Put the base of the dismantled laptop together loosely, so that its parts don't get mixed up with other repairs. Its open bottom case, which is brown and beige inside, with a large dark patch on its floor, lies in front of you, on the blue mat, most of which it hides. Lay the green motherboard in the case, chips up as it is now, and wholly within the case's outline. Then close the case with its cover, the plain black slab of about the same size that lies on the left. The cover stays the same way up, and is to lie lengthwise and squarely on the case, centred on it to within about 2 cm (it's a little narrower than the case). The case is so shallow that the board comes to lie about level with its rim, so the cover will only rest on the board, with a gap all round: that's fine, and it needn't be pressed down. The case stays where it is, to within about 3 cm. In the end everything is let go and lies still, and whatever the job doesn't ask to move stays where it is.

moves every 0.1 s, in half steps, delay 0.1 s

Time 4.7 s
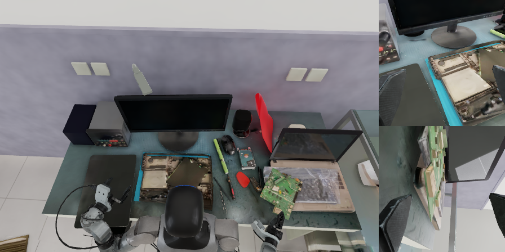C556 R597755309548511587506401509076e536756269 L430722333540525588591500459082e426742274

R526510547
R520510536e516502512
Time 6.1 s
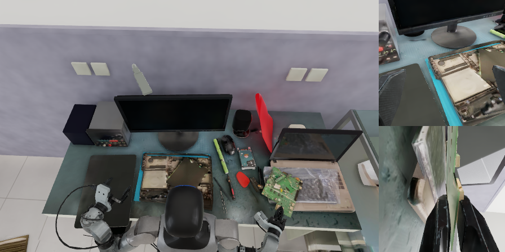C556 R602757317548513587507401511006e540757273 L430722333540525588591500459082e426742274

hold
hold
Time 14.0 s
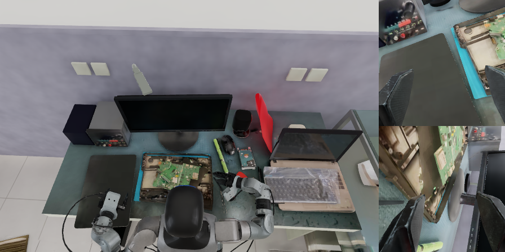C556 R532750349417534544475407526050e573737288 L425734323500550587592533481063e439726249

R588460478509552525500 L505488489519478556489
R586462478509552525500 L499498476521472556492
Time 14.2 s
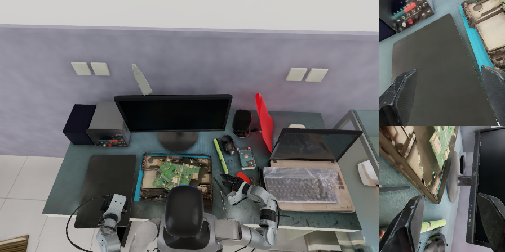C556 R540748346424528558487405528050e573737280 L424735322486550585585550485057e446699244

R568470482506540519500 L501512460521476556491
R549476486506528513500 L494520450519478558495
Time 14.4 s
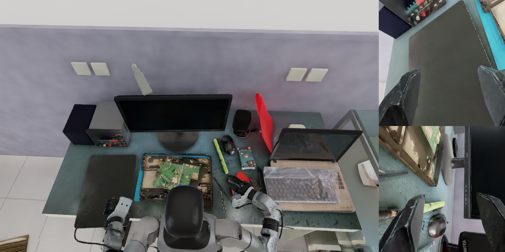C556 R547746344431523569497404528050e572737274 L424737319473544586577563492050e444683251

R525486493503514508500 L480538434510480565500
R511496495500508504500 L474554418500482568500e470580463
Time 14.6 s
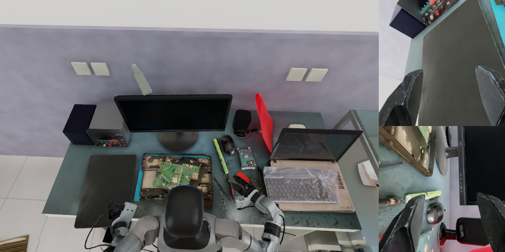C556 R549744344433520572500404527050e571737271 L424739317464536586569573498048e440682254

R504498498 L467562405498484573500e504606431
R502500496 L472578397490488570500
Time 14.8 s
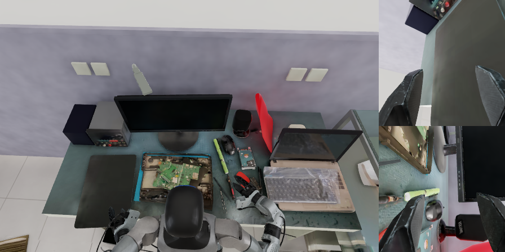C556 R549743344434519573501403526050e571737271 L420745309451522584547588505048e436693250

R502502496 L480586400486492566500
R502504496 L483586407487492562500
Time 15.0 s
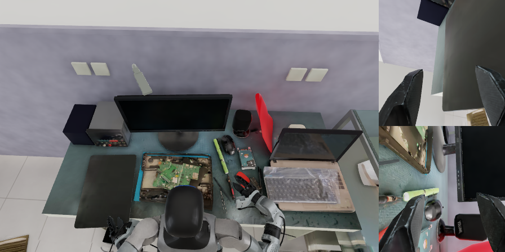C556 R549743344435519573501404526050e571737270 L418750303446515583533594505048e437701246

L493584436488494550500
L498582464488494538500
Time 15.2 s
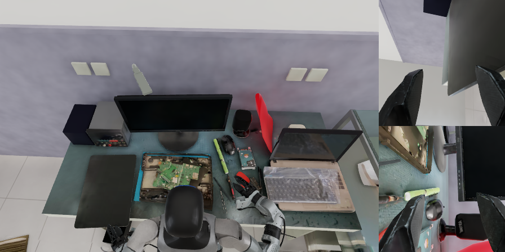C556 R550744344435519573501404527050e571737270 L415760296441504580512599504048e440714243

L504560483489496523500e532568494
L505544489490498515500e530546495
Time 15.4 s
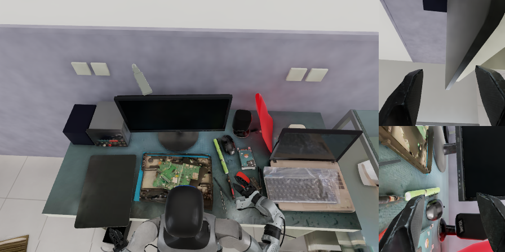C556 R550744344435519573501404527050e571737270 L415764295440501580506600503048e442720242

L505522491493500507500
L502510496495502505500
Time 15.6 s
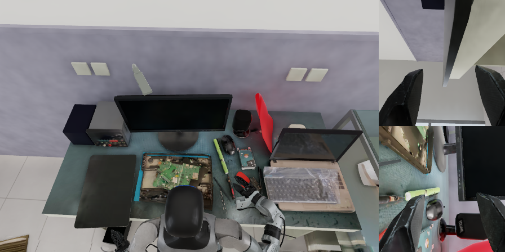C556 R550744344435519573501404527050e571737270 L416768295439500579502600502048e444724242

L501502494
L502500496
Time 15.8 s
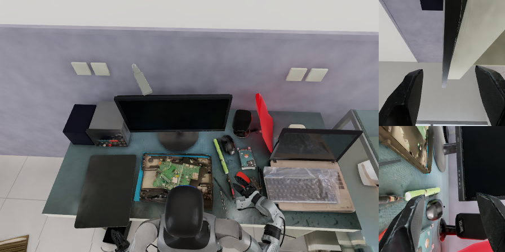C556 R550744344435519573502404527050e571737270 L416768295439499580500600501048e444725242

L504500496
L504500496
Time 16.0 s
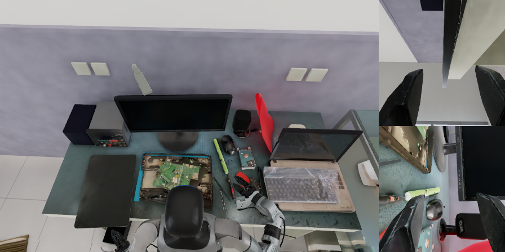C556 R550744344435519573502404527050e571737270 L416768295439499579500600501048e445724242

L502502496
L502502498
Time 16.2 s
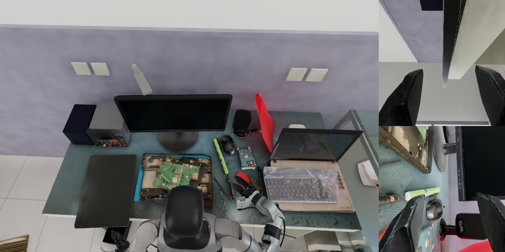C556 R550744344435519573502404527050e571737270 L416768294439500580500600500048e445724242

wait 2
L497500506
L491500513
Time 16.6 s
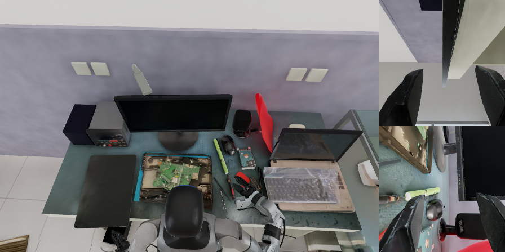C556 R550744344435519573502404527050e571737270 L416768294439500579500600500048e445724242

L481498528
L470496540
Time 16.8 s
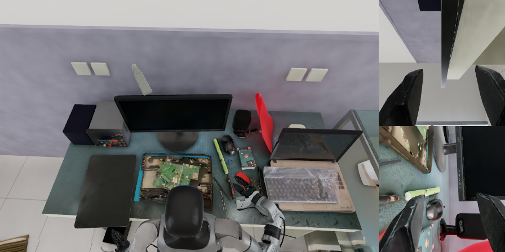C556 R550744344435519573501404527050e571737270 L415769296440501580500600499048e444725242

L467496542
L466496540
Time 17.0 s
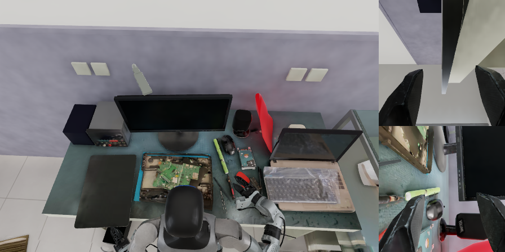C556 R550744344435519573501404527050e571737270 L413768300440501580500600499048e442726243

L473498531
L481496524
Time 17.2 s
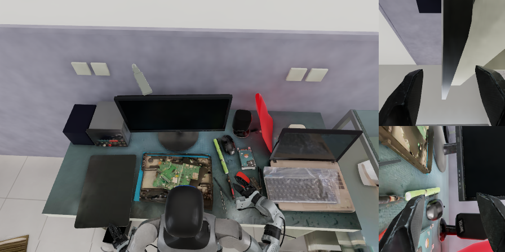C556 R550744344435519573501404527050e571737270 L411768303440501580500600499048e441726244

L487496514502498500460
L491496509502498500460
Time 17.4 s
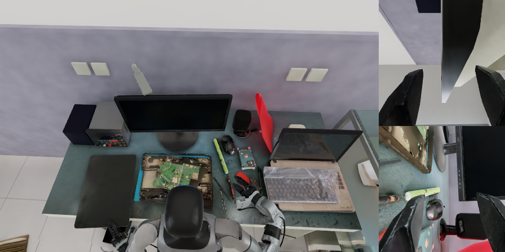C556 R550744344435519573501404527050e571737270 L410769303440501580500600499041e441727245

L495496505502500500466
L495496505504500502485
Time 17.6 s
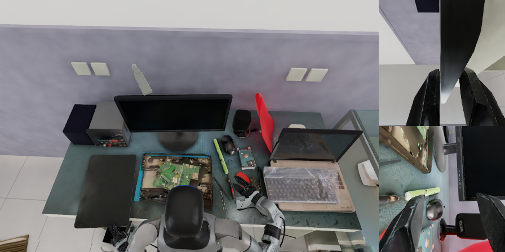C556 R550744344435519573501404527050e571737270 L410769304440502580501600498015e440727245

L495496505504500502485
L496496504502500502485
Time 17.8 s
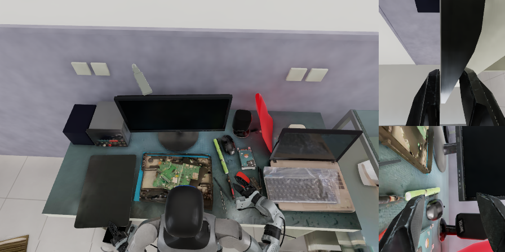C556 R550744344435519573501404527050e571737270 L409769304440502580501600498015e440727245

L496494504
L496496504
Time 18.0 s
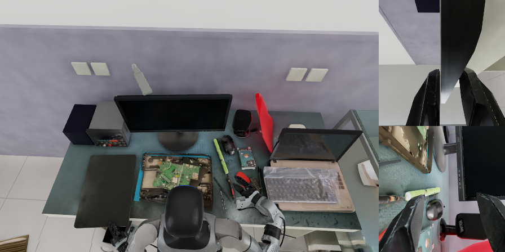C556 R550744344435519573501404527050e571737270 L409769304440502580501600498015e440727245

L498496502
L500496502
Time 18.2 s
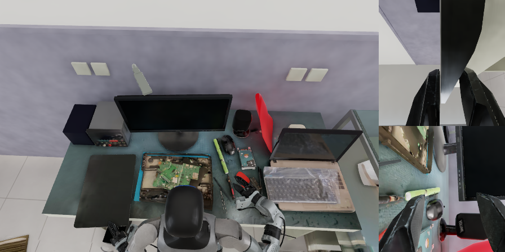C556 R550744344435519573501404527050e571737270 L409769304440502580501600498015e440727245

L500496500
hold
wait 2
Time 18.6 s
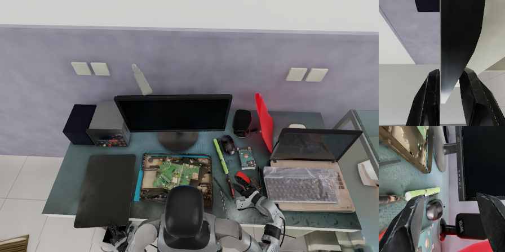C556 R550744344435519573501404527050e571737270 L409769304439502580501600498015e440727245

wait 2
L500488500
L500480500
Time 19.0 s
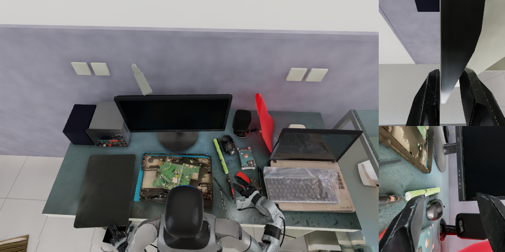C556 R550744344435519573501404527050e571737270 L409768304439502580501600498015e440726245

L500458498
L500444498
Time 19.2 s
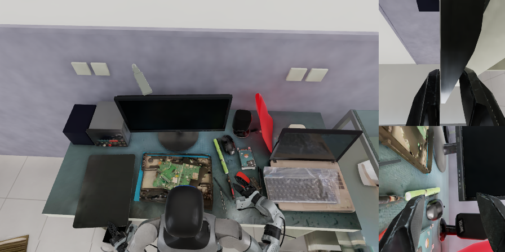C556 R550744344435519573501404527050e571737270 L409765303439501580500600498015e440723244

L500440498502508498490
L502442500504516498490
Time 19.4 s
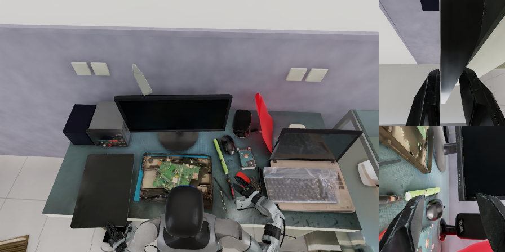C556 R550744344435519573501404527050e571737270 L408760302440502580500600497015e440718243

L502454498504530498490
L499460494506538499490
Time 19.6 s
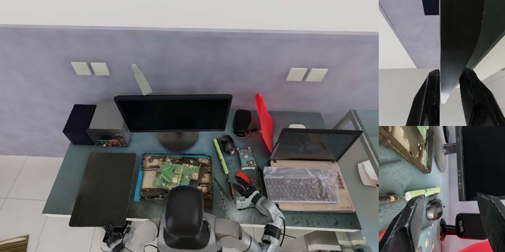C556 R550744344435519573501404527050e571737270 L409756302447503584501600496015e438713244

L499468492504544500490
L497474488502544500490
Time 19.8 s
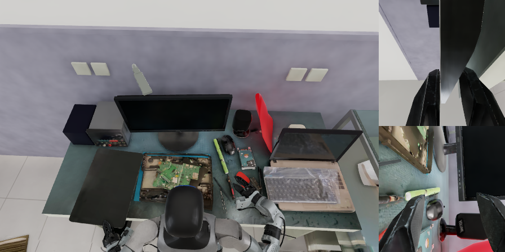C556 R550744344435519573501404527050e571737270 L409754302456503590501600497015e436709246

L502478496502546500490
L504480502502548500490
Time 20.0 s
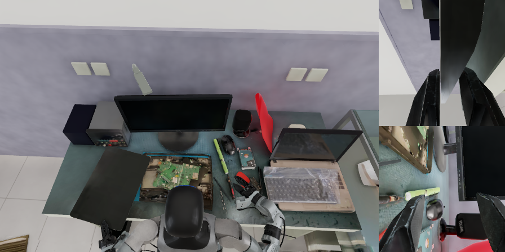C556 R550744344435519573501404527050e571737270 L410752302473502596500600498015e432706249

L509484511502546500490e482504516
L512486519502546500490e485510514
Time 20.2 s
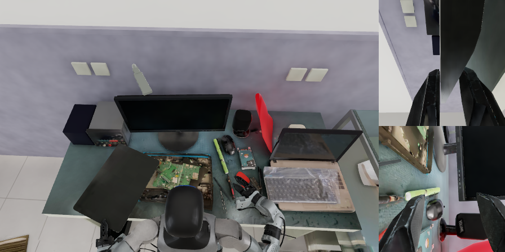C556 R550744344435519573501404527050e571737270 L411750303489502599500600498015e429706251

L516488530502544502490
L519494540498548502490
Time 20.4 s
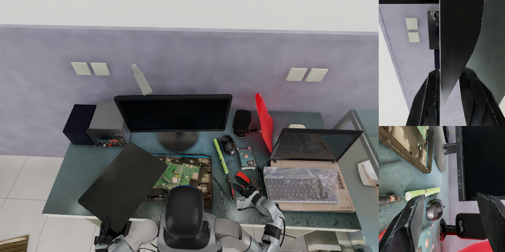C556 R550744344435519573501404527050e571737270 L412750305499501600500600499015e428706253

L519492546500546502490
L520492548502544500490e474518535
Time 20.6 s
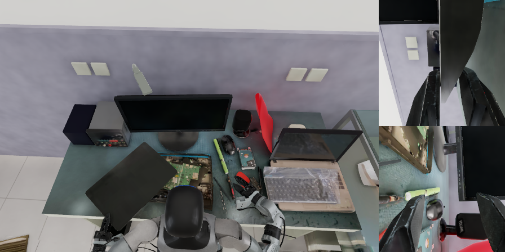C556 R550744344435519573501404527050e571737270 L416749310520502598499600498015e424707258

L524492552502542500490e480524533
L529494557502544500490
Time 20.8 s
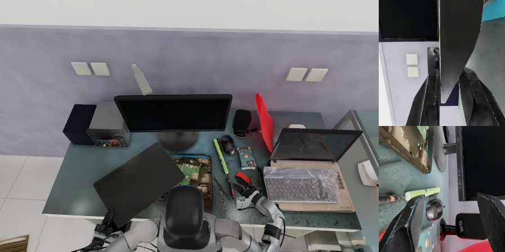C556 R550744344435519573501404527050e571737270 L418748315533500594500600500015e422708261

L537502562498546502490
L542502568498544502490
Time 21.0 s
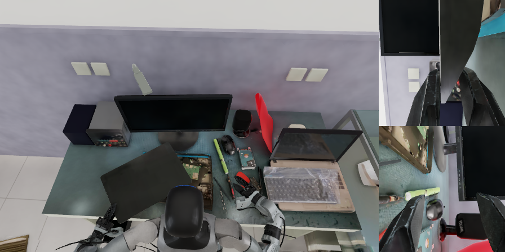C556 R550744344435519573501404527050e571737270 L423748321548501587499600500015e419710266

L547504571498542502490
L551506577498542500490e484532568
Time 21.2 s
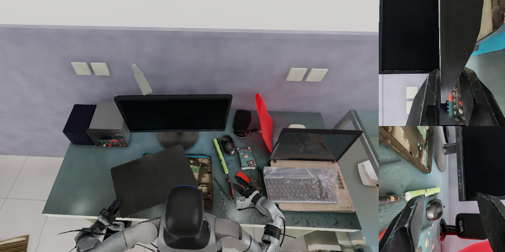C556 R550744344435519573501404527050e571737270 L428748327561500579499600500015e417712272

L556512580496542502490e488542574
L558514580494542501490
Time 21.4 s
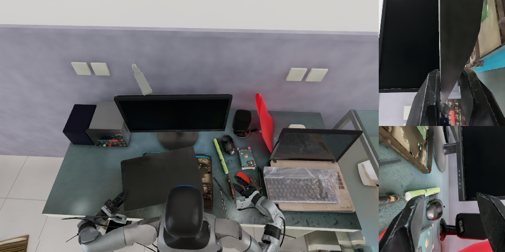C556 R550744344435519573501404527050e571737270 L433747335571498570500600503015e416715279

L552524566489538505490
L543532555485530506490
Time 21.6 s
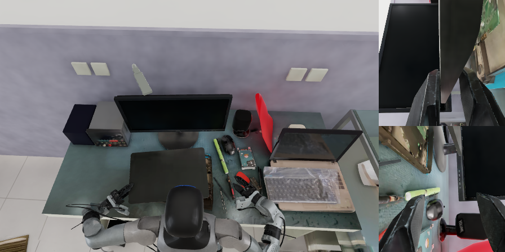C556 R550744344435519573501404527050e571737270 L438747341579498561499600504015e416719285

L522544534481518510490
L510544521484510514490
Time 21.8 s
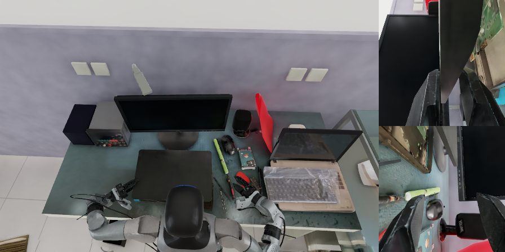C556 R550744344435519573501404527050e571737270 L443751346585502552498600500015e416723292

L499532510487502514490
L497516512495500509490
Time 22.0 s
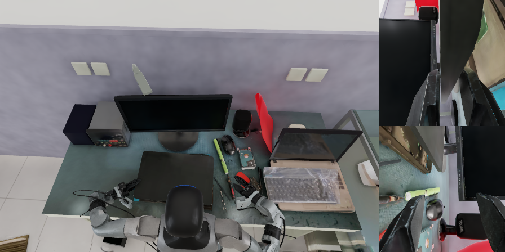C556 R550744344435519573501404527050e571737270 L443756346586510550492600494015e417725294

L498500514
L495496513
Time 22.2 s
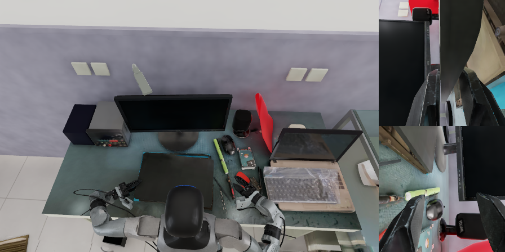C556 R550744344435519573501404527050e571737270 L444756346586510549492599493015e417725295

L495492511
L495492511
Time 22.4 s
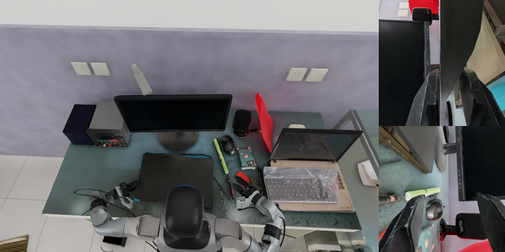C556 R550744344435519573501404527050e571737270 L444756346586510549492599493015e417726295

L495492511
L495492511
L495492511
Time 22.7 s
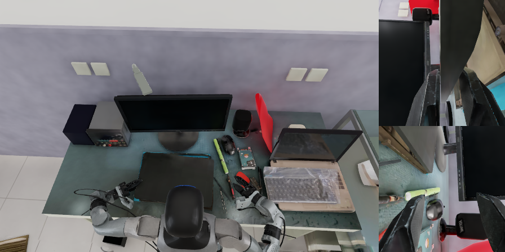C556 R550744344435519573501404527050e571737270 L444756346586510549492599493015e417726295

L497494508
L497496506
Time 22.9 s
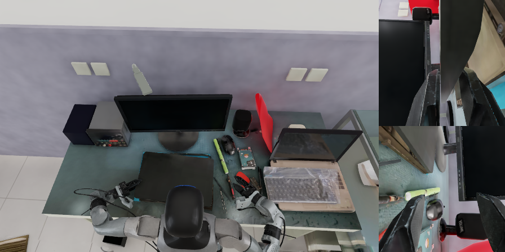C556 R550744344435519573501404527050e571737270 L444756347586510550492599494015e417726295

L498496502
hold
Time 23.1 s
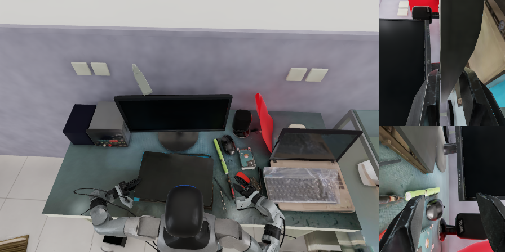C556 R550744344435519573501404527050e571737270 L443756347586510550491599494015e417725295

hold
hold
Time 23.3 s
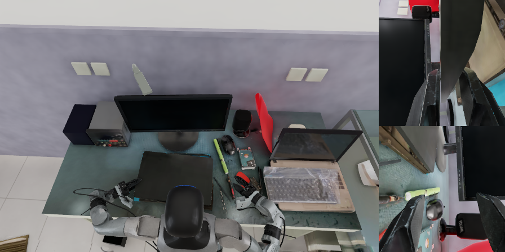C556 R550744344435519573501404527050e571737270 L443756347586510550491599494015e417725295

hold
L500498500502500500514
L500498500500500500513
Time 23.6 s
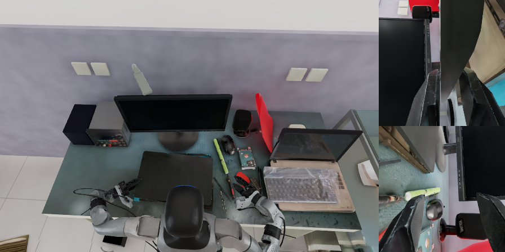C556 R550744344435519573501404527050e571737270 L443755347586510551491599495017e417725295

L500500500500500500511
hold
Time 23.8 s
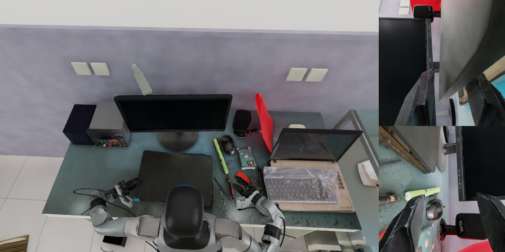C556 R550744344435519573501404527050e571737270 L443755348586510551492600495027e417725295

hold
hold
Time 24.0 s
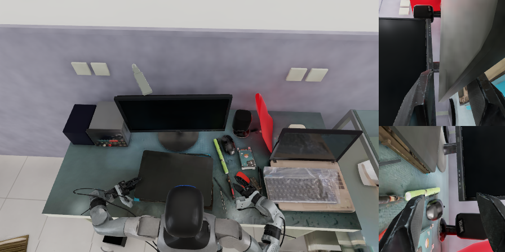C556 R550744344435519573501404527050e571737270 L443755347586510551492600495028e417725295

hold
L502504500496500504500
L502504500493500511500
L502504502488500518512
L504500504488500521512
